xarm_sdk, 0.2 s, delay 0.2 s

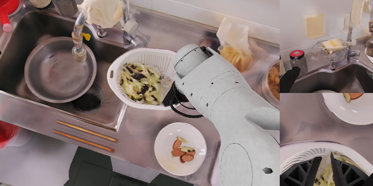R 414 -84 148, 0 0 -100, -80 60 0, 19. L 365 499 281, 83 -49 -26, -51 -86 -1, 82. Camera 173 -25 937, 27 9 -96, 31 -95 0
right.set_servo_cartesian([414.1, -84.2, 148.5, -179.9, -0.2, -126.9])
right.set_gripper_position(196)
left.set_servo_cartesian([364.7, 499.3, 280.6, -178.8, -74.8, -31.8])
left.set_gripper_position(850)

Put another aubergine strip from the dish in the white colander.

right.set_servo_cartesian([390.8, -93.2, 169.1, -180.2, 0.4, -122.9])
right.set_gripper_position(199)
